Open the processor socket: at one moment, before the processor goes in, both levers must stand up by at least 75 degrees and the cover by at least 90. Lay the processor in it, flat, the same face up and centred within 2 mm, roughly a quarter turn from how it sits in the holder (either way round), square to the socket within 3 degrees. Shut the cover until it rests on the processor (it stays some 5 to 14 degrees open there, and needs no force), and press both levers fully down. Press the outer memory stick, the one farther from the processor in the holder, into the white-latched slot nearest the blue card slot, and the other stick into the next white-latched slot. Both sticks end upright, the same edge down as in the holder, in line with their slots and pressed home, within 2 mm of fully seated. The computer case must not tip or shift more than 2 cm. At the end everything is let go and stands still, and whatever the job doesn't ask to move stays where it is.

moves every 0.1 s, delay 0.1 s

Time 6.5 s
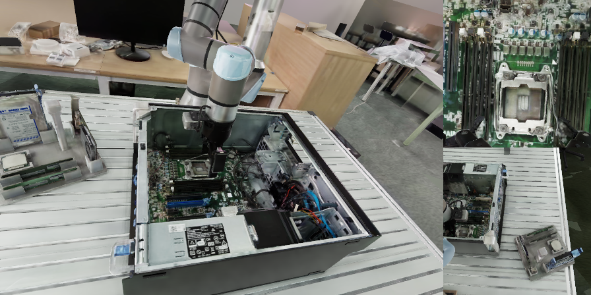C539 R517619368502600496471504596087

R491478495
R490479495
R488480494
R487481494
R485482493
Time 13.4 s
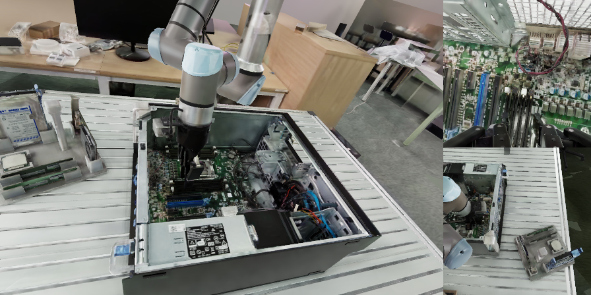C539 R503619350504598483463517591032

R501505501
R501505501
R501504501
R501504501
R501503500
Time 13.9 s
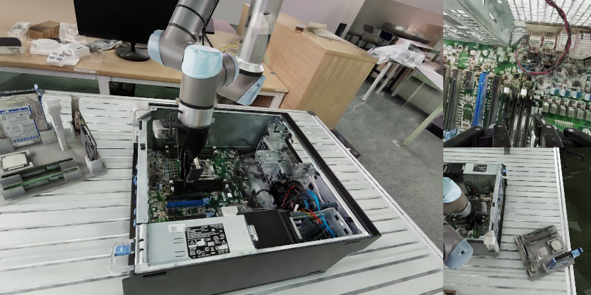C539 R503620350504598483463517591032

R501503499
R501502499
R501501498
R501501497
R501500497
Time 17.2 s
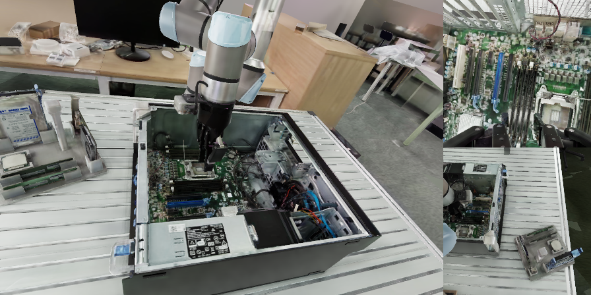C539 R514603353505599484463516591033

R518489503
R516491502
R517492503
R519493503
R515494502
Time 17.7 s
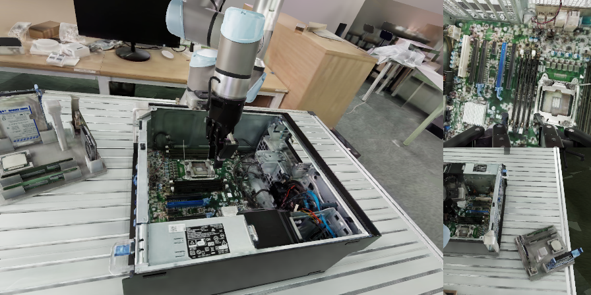C539 R519600354505599484463516591032

R515495502
R515496502
R514497502
R512498502
R508498503
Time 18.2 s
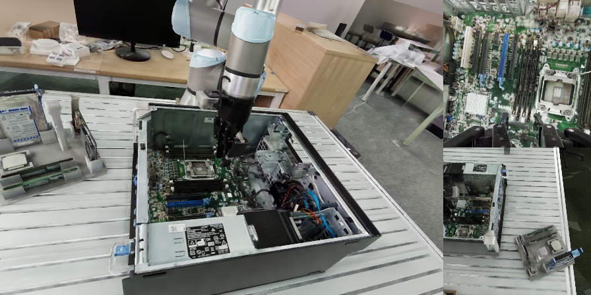C539 R523599355505599484463516591032

R505498505
R502497505
R501497505
R500494504
R500491503
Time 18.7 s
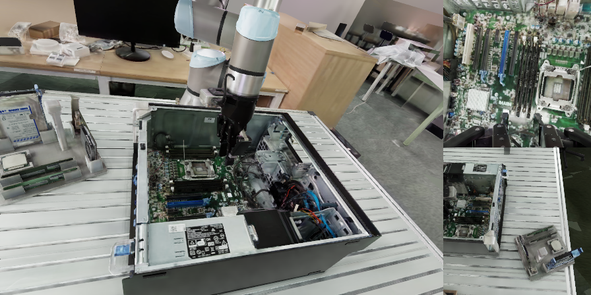C539 R525598356504599483463517591032

R496489503502502500513
R492488503503504500513
R489488504505505500527
R487488505506507501527
R485488505507507501531
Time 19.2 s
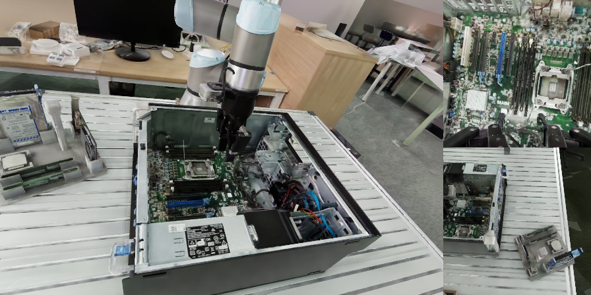C539 R524595357504599486465515592043

R485488505507507501528
R484488505507507501531
R484488505507507501528
R488491504505506501518
R492494503504504500514
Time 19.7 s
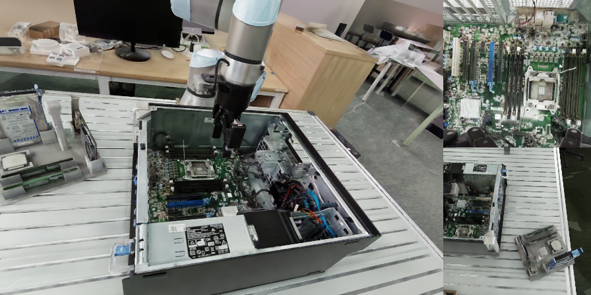C539 R519592359502600493471508595077

R495496502502503500500
R497498501
R498499501
hold
hold
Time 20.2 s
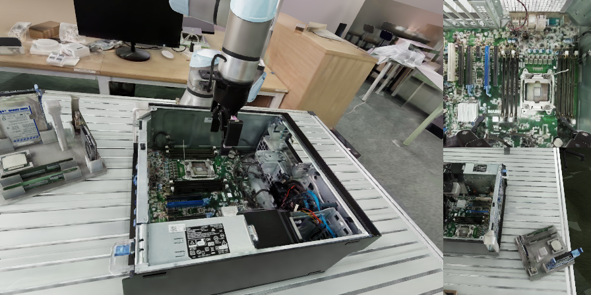C539 R518591359502600495474505596086

R497507499
R491526498
R484550499
R477573504
R474586510
R476585515
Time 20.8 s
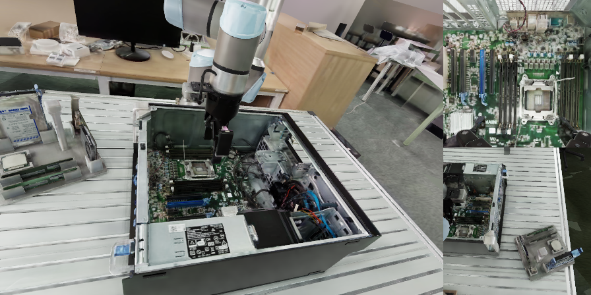C539 R514600359502600495475506597086

R482570516
R488548514
R494529510
R498516506
R500508503
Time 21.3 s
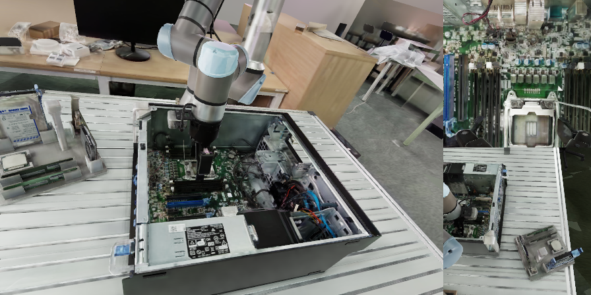C539 R508619362502600495475506597086

R501504502
R501503501
R501502501
hold
hold
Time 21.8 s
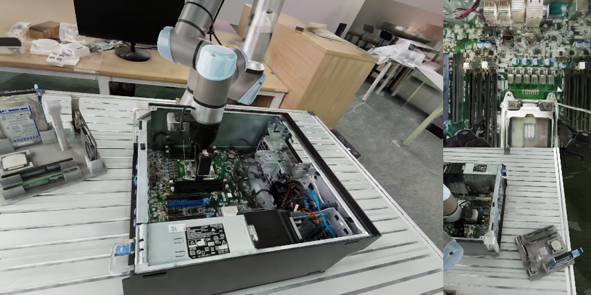C539 R508620363502600495475505597086

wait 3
R500501500
R500502500
R500503500
R500504500
R500505500
R500505500
R500505500
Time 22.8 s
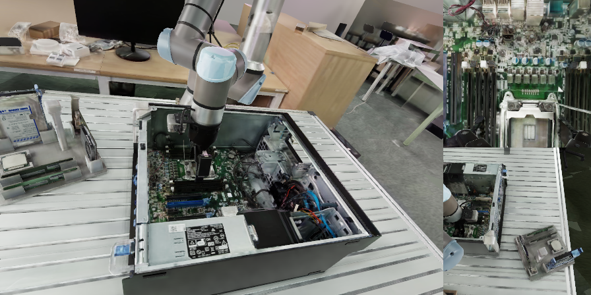C539 R508621363502600495475505597086

R500503500
R500503500
R500503500
R500503500
R500502499
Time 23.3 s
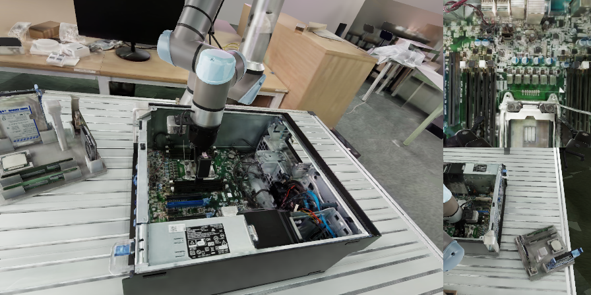C539 R508623363502600495475505597086

R500502498
R500501498
R500500498
R500500497
R500499496
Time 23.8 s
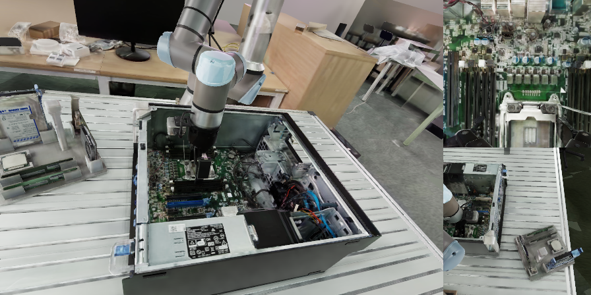C539 R509623363502600495474505597086

R500499496
R500499497
R500499498
R500499498
R500499498
R500499498
R500499498
R500499498
R500499498
R500498498
R500496498
R500494498
R500491498
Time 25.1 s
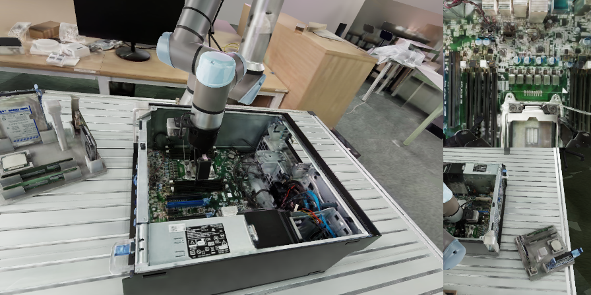C539 R509623362502600496475505597087

R501487498
R501485498
R501482498
R502481498
R503480499
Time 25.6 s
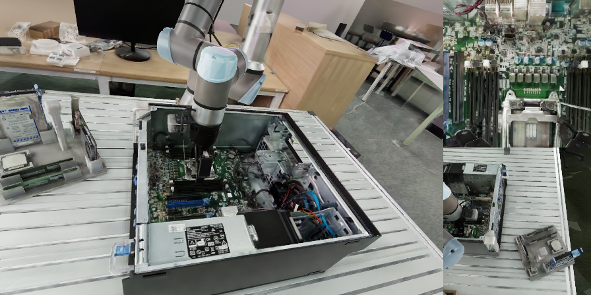C539 R509620363502600496475505597087

R504479499
R505480499
R506480499
R508482500
R509483500
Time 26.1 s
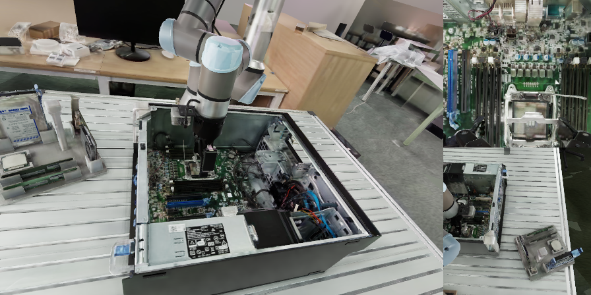C539 R511615363502600496475505597087

R510485500
R510486500
R509489500
R508491500
R505493502
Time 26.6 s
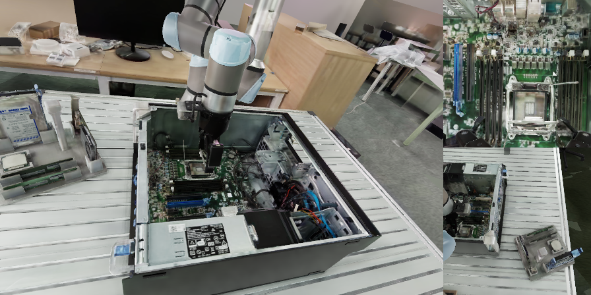C539 R513611364502600496475505597087

R502495503
R495498502
R489501500
R488503500
R485505498
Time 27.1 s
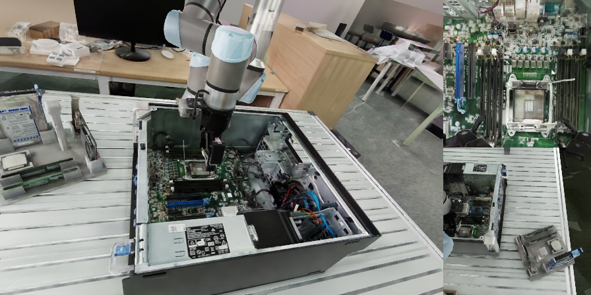C539 R513610364502600495475505597087

R483507497
R485506497
R487506496
R490506495
R494505492
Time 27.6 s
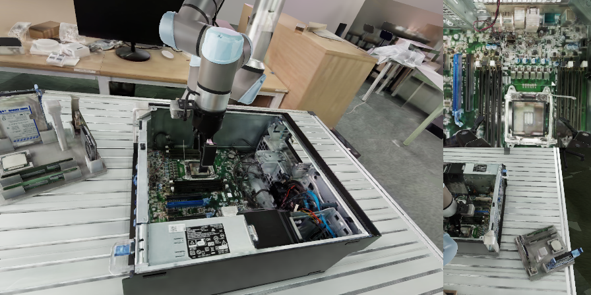C539 R509612363502600495475505597087

R498503490
R503500491
R507497493
R512494497
R514492500
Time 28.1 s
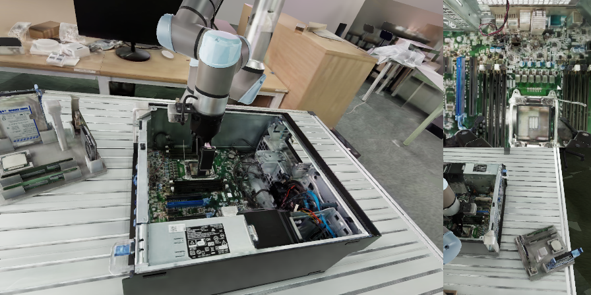C539 R509613361502600495475505597087

R516491502
R517490503
R518491504
R519492505
R518494505
